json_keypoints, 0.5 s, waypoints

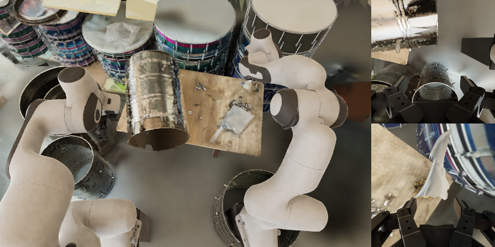R 716 -420 128, 9 -24 -97, 33 -91 26, 60. L 335 307 316, 2 0 -100, -100 0 -2, 85. Camera -87 30 1123, 46 -3 -88, -5 -100 1
{"right": {"points": [705.1, -390.6, 243.3, 702.8, -383.7, 117.1, 729.2, -456.2, 137.9]}, "left": {"points": [332.5, 306.8, 435.9, 282.6, 307.1, 314.7, 387.5, 306.8, 317.0]}}

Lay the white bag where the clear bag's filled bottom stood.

{"right": {"points": [694.2, -370.1, 307.6, 691.4, -362.5, 181.3, 717.2, -435.7, 201.9]}}
